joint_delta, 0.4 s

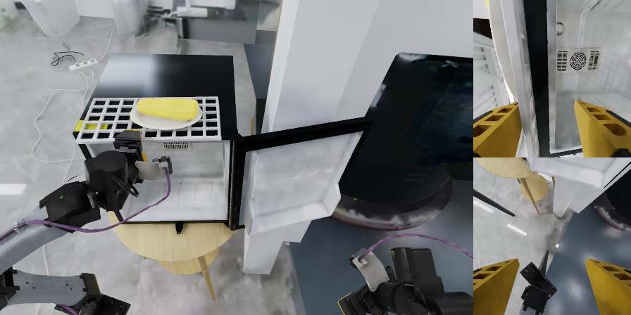R joints 21 64 84 -85 -10 -25, 188 -298 288, 33 30 -90, 74 -67 4, 91. L joints -40 63 81 -31 -51 78, 303 314 459, 97 20 -13, -12 -6 -99, 65. Camera -114 -39 991, 65 15 -75, 29 -96 6

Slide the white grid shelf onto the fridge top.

R500500500500500500501 L580553496542587531501
